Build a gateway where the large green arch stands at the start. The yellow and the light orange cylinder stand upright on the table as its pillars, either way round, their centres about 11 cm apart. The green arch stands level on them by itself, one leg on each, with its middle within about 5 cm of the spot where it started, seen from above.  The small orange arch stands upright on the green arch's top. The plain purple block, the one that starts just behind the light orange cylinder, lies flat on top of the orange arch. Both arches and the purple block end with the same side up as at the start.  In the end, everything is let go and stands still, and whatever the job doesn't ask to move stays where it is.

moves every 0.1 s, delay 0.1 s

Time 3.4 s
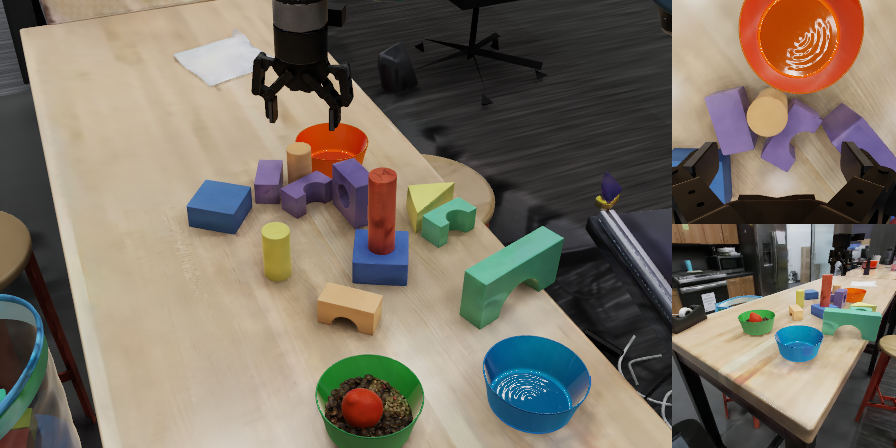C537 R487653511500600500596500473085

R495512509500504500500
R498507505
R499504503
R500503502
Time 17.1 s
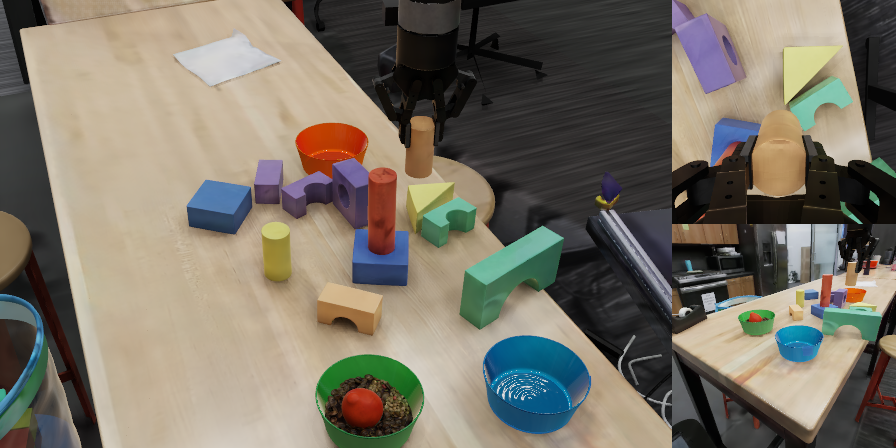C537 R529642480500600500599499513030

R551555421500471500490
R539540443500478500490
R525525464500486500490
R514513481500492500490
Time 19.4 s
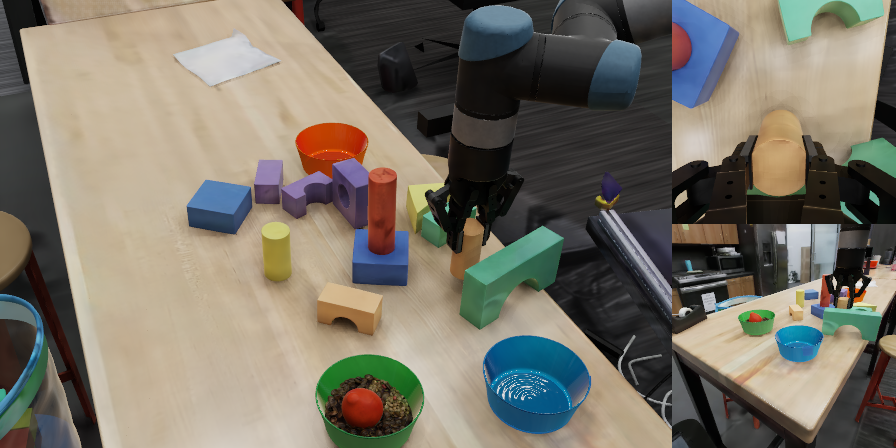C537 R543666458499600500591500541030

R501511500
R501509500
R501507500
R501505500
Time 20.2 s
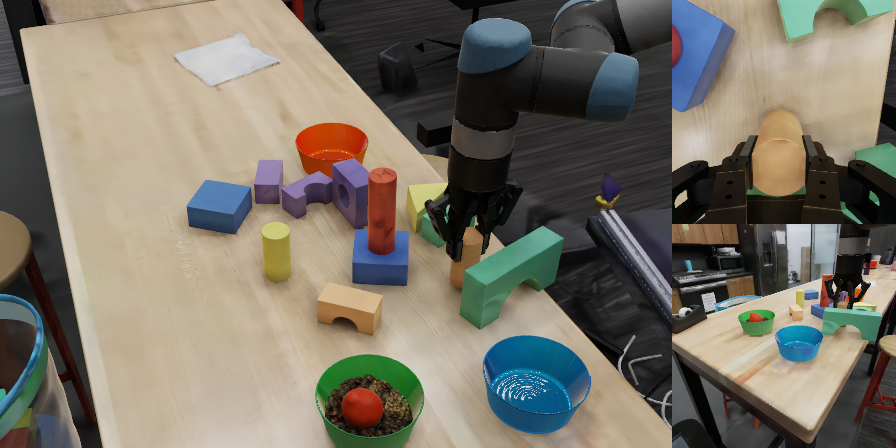C537 R543669458499600500591500541030

R500502500500500499512
R500501501500500499512
R500500501500500500508
hold
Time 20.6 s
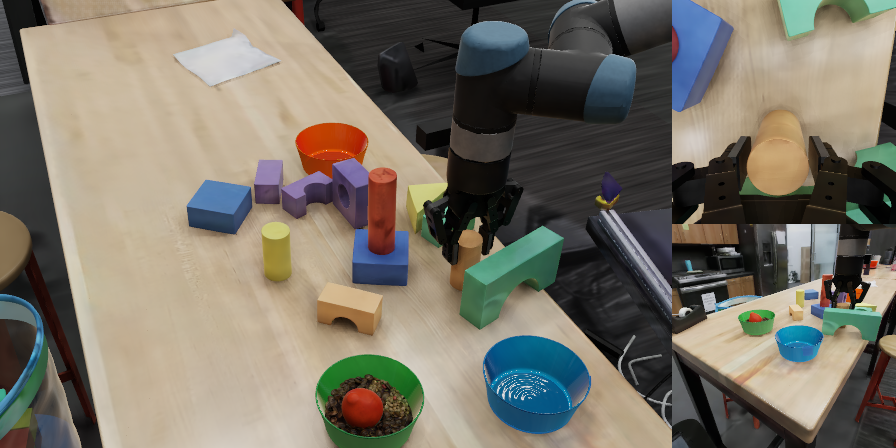C537 R544670457500600500591500541042

R500498501
R500498501
hold
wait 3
R500494500500500500522
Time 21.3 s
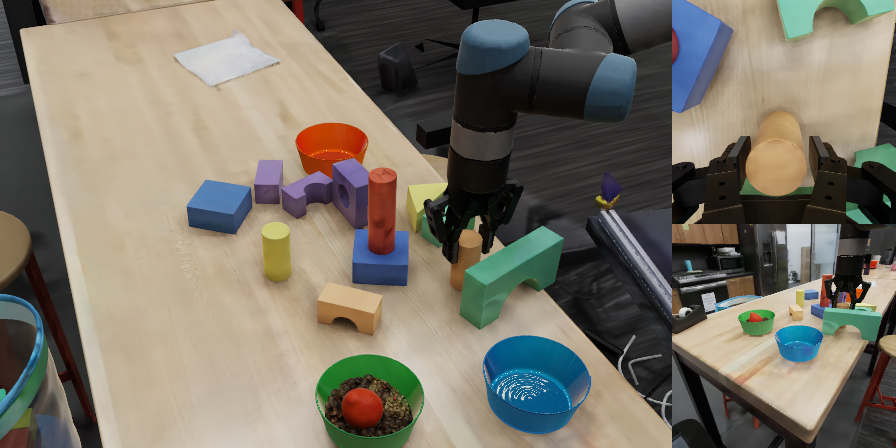C537 R544669458500600500591500541042

R500488499500500500522
R500483500500500500522
R499481500500500500522
R499479500500500500507
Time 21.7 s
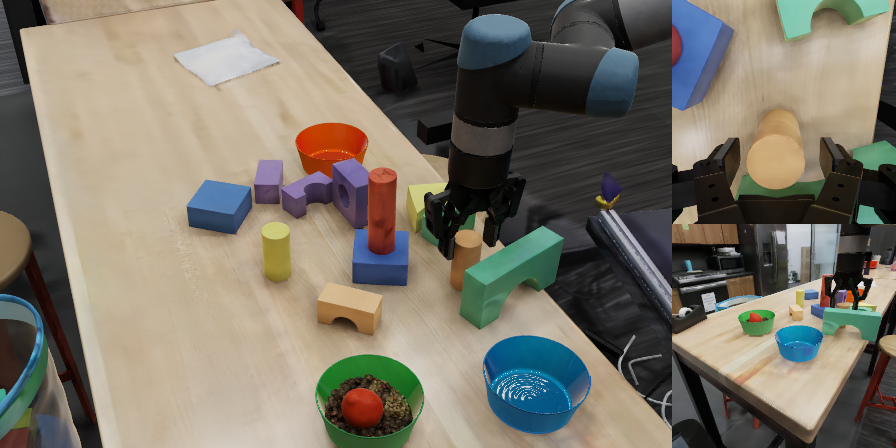C537 R544667458500600500591500541060

R499478500
R499476500
R499478500
R499483500
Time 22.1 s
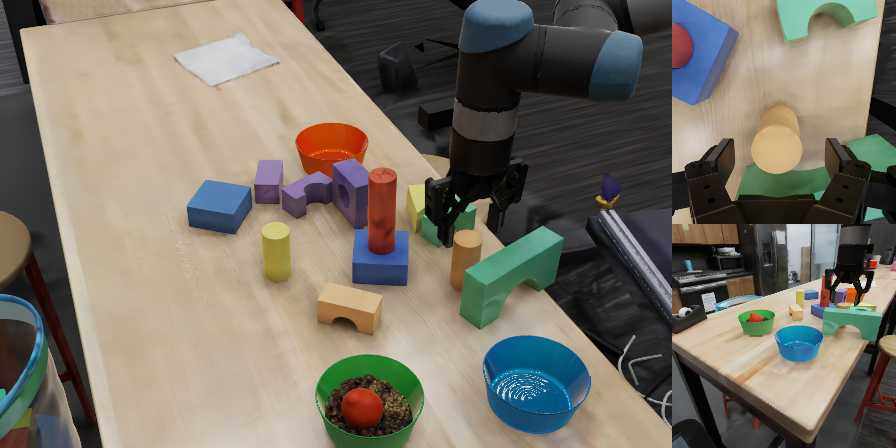C537 R544661458500600500591500541064

R499489500
R499494500
R499497500
R499498500
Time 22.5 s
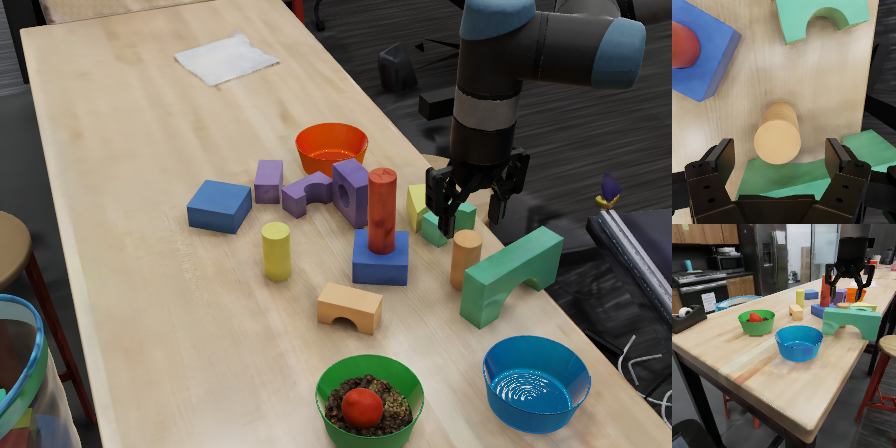C537 R544659458500600500591500541064

hold
hold
R491497497
R467489490500499500500
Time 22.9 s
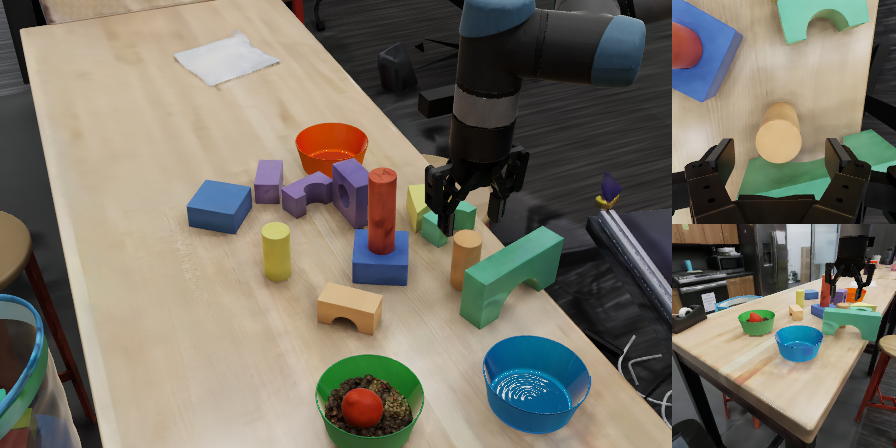C537 R543658458500600500591500541064

R436479477500497500500
R405473462500495500500
R387473447500494500500
R407480454500495499500
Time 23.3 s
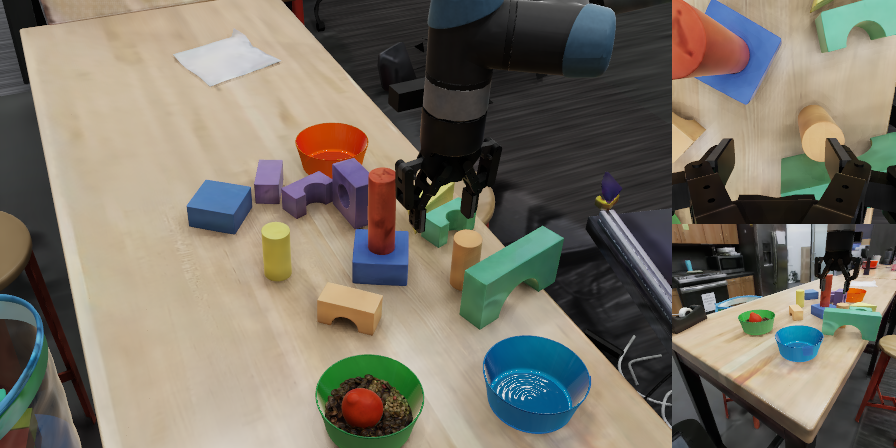C537 R530654454500600500590500543064

R413487449500495499500
R433493456500496499500
R453497467
R471500478
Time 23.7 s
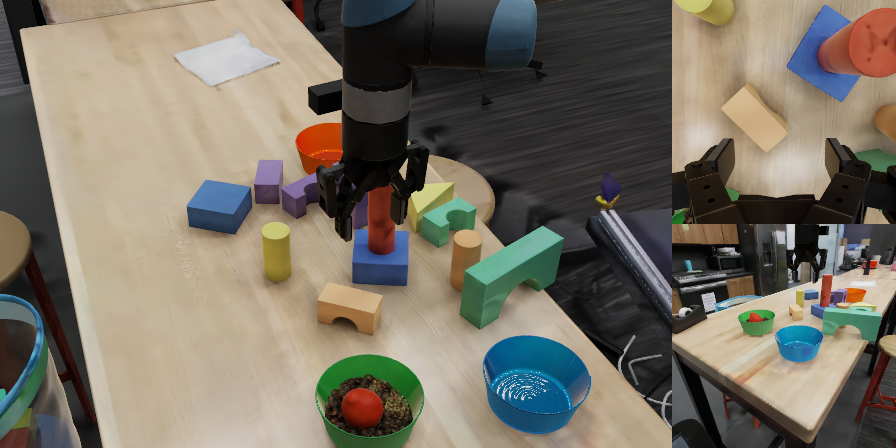C537 R509649443500600500589500546064

R485502487
R493503493
R497503496
R499503497
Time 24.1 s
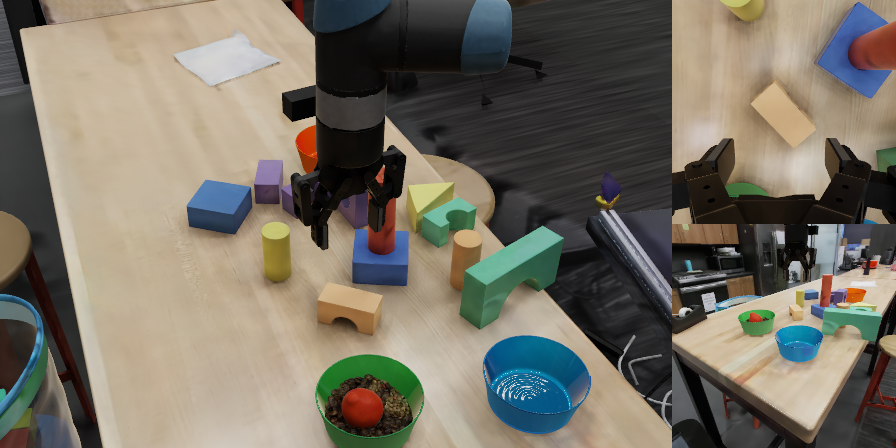C537 R503648439500600500588500547064

R500503498
R500502499
hold
hold
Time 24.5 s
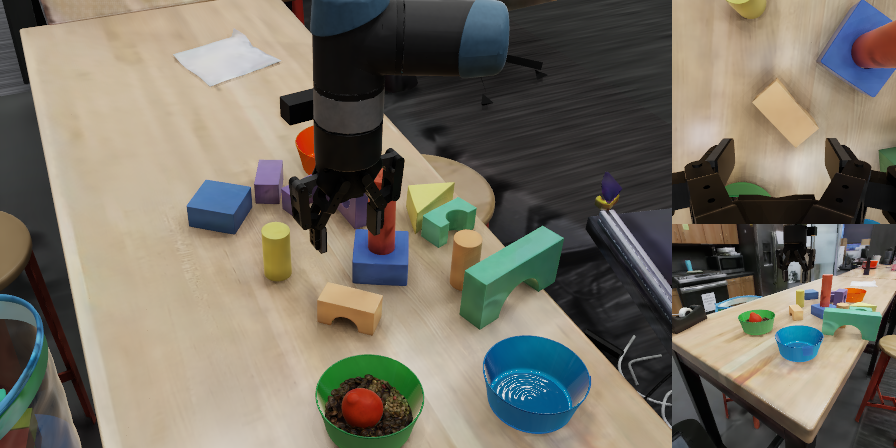C537 R503649438500600500588500548064

hold
R484505514
R450517546500498500500
R419531581500496500500
R426528575500496500500
R430529577500496501500
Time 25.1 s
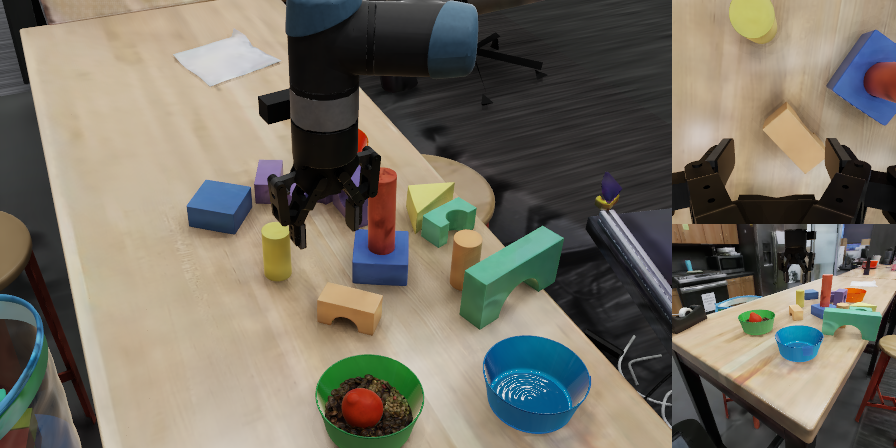C537 R494652446501600500587499549064

R453521555
R470514537
R483508522
R491504512
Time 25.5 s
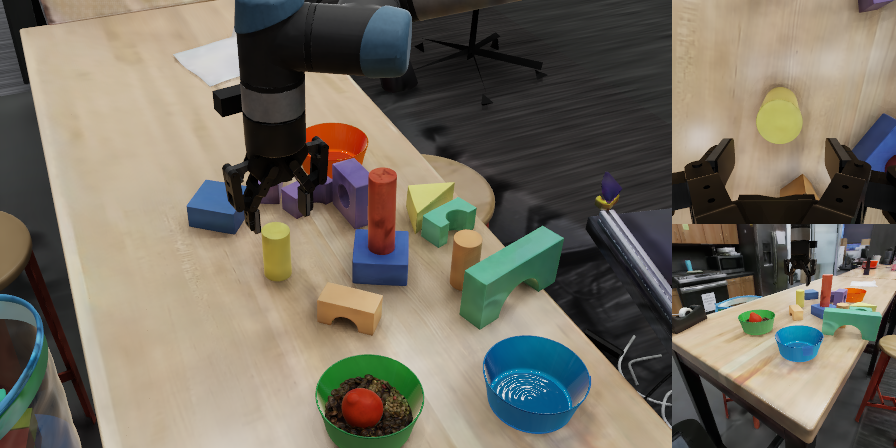C537 R481658460500600500586500551064

R496501506
hold
R502498499
R503498497
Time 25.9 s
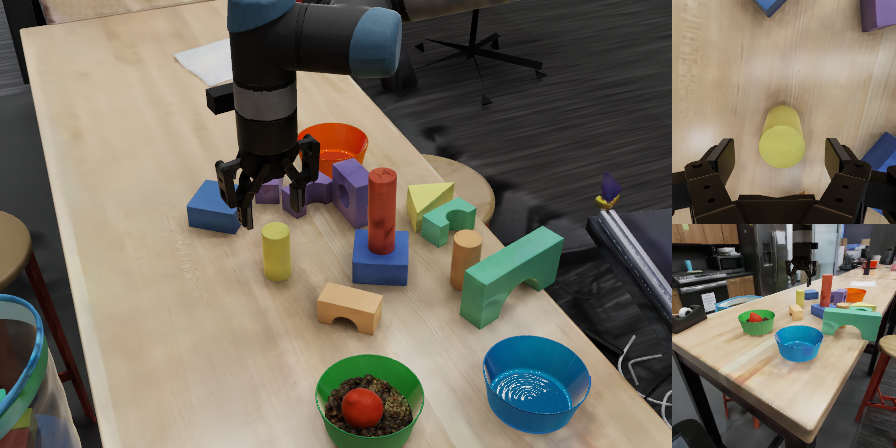C537 R478659463500600500586500552064

R503498496
R503498496
R503498497
R503499497
R502499498
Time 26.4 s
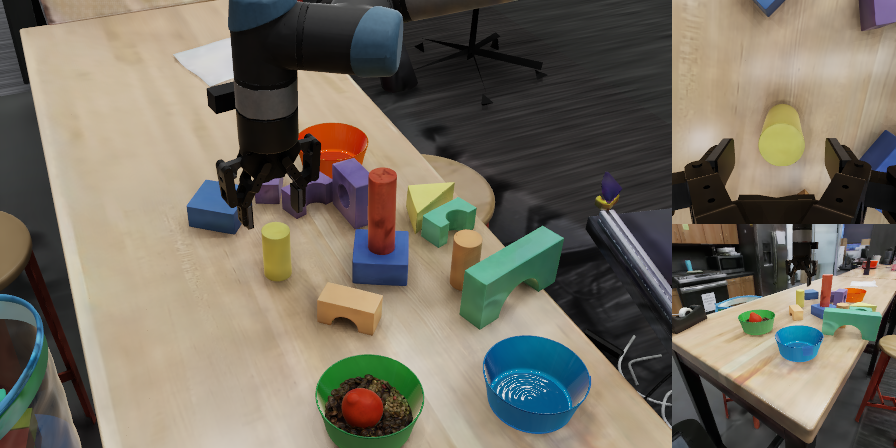C537 R479659463500600500586500551064

hold
hold
hold
hold
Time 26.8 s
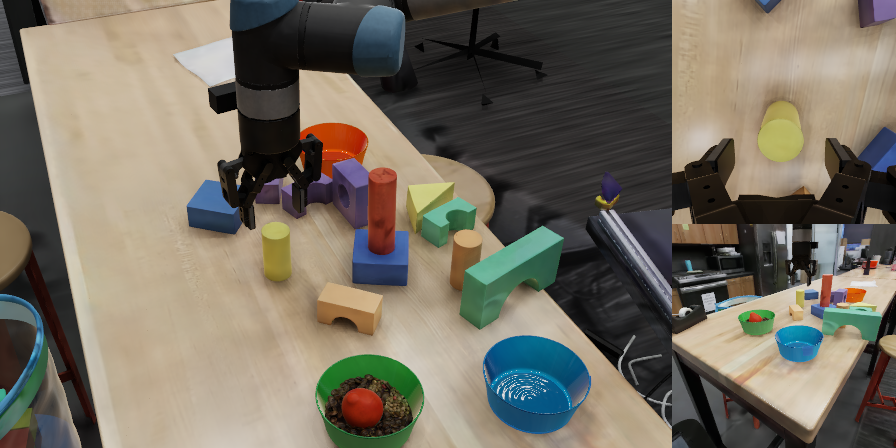C537 R479659463500600500586500551064

hold
R500507500
R500513500
R500514500
R500518500
R500520500
R500522500
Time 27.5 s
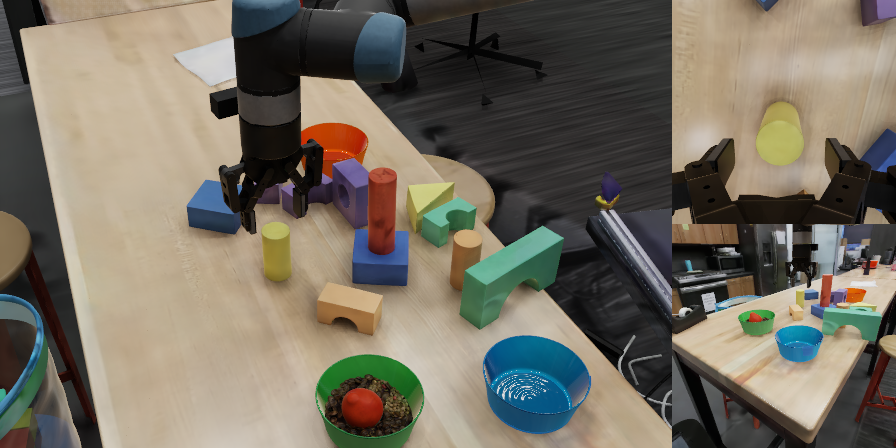C537 R479661462500600500586500551064

R499522500
R499522500
R499521500
R499519500
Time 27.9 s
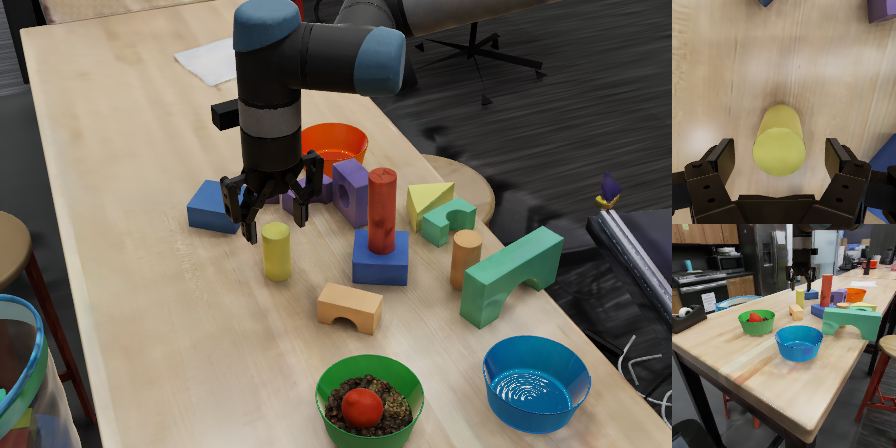C537 R479665462499600500586501551064

R500516500
R500513500
R500510500
R500508500
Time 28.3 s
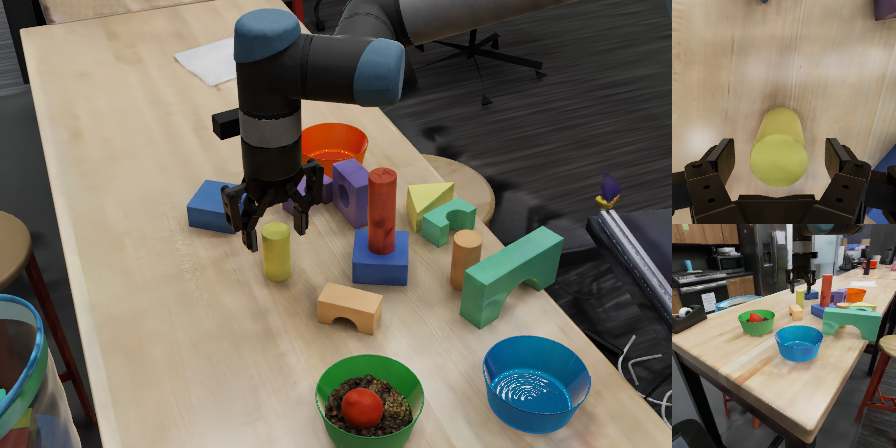C537 R479668462499600500586501551064

R500506500
R499506500
R499505500500500499460
R499503500500500499460
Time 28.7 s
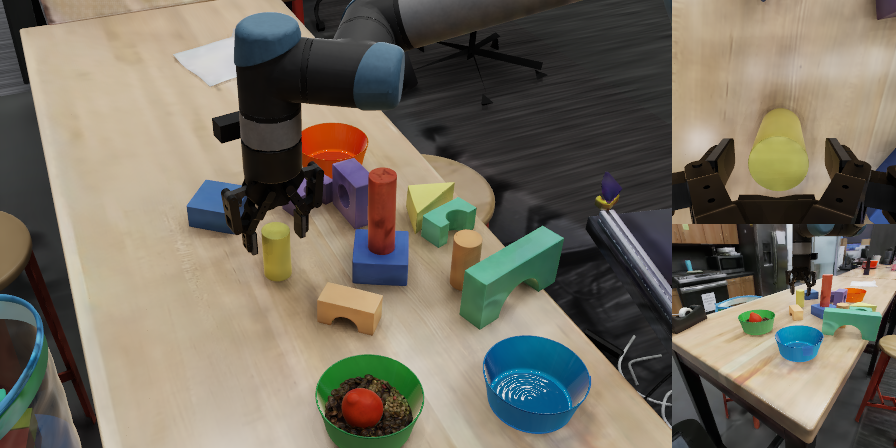C537 R479670462500600500586500551064

R500502500500500499460
hold
R499498500500500500460
R499497500500500501467
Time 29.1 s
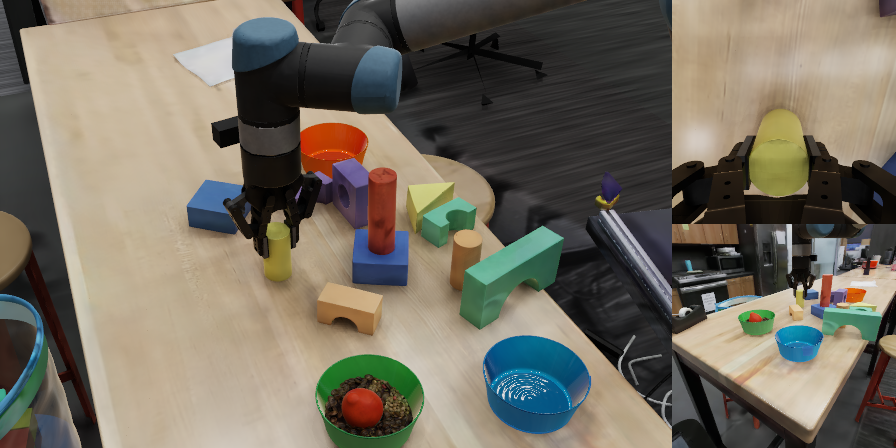C537 R480671462501600500586500552031

R499497500500500501470
R500498500500500501470
R500498500500500501470
R500498500
hold
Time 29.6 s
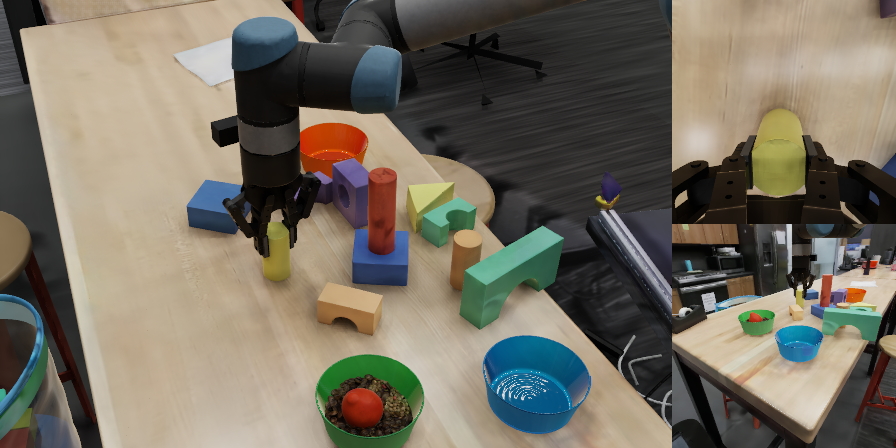C537 R479670462500600500586500552029

hold
hold
R501494500
R501488501
R501483501
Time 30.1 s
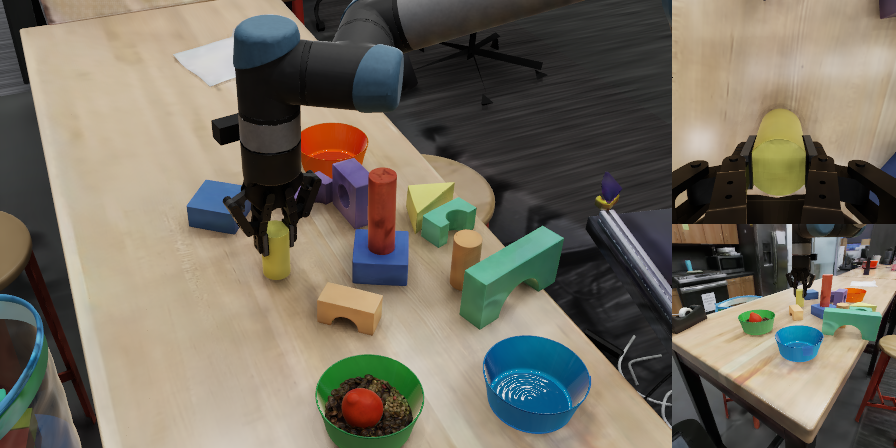C537 R479670462500600500586500552029

R500478501
R499481501
R499485501
R498491501
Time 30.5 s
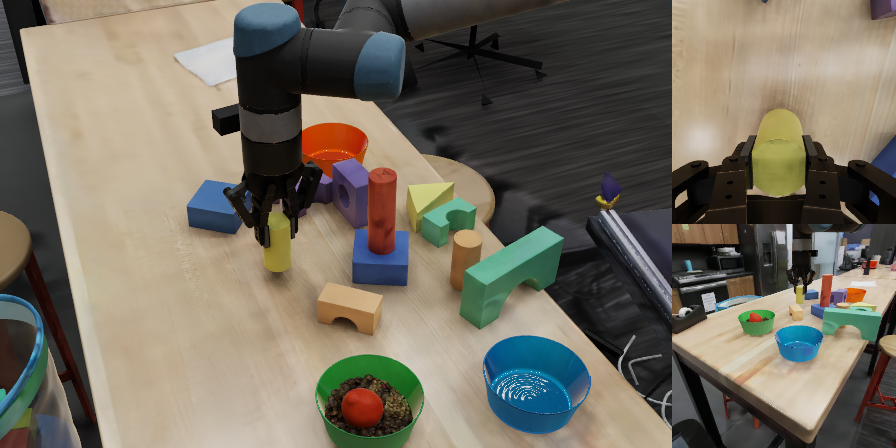C537 R480666462500600500586500552029

R498494501
R498496501
R499497501
R499498501
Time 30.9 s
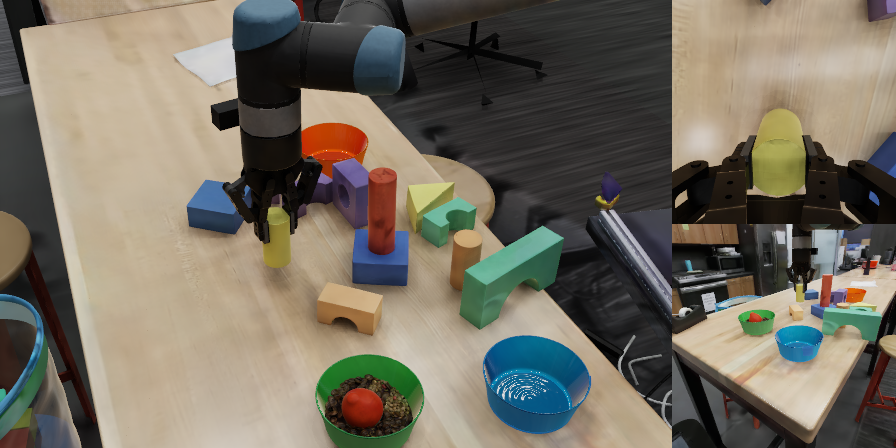C537 R480664462500600500586500552029

hold
hold
hold
hold
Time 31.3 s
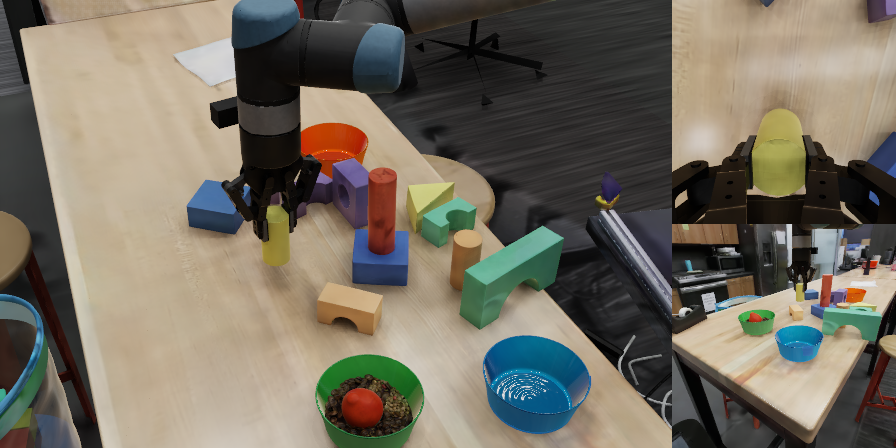C537 R479663462500600500586500552029

hold
R508494491
R529476469
R558455443500499499490
R586440421500498499490
R576449432
R583451432
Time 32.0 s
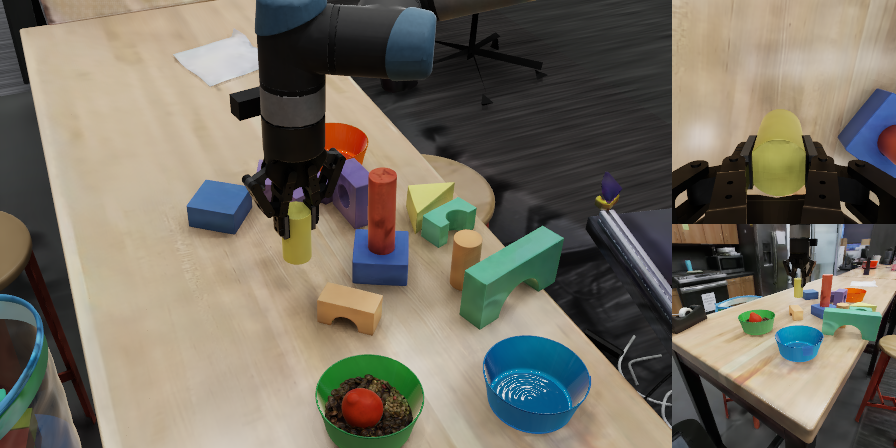C537 R490654452500600500585500552029

R571463446
R553475462
R536486475
R521494486
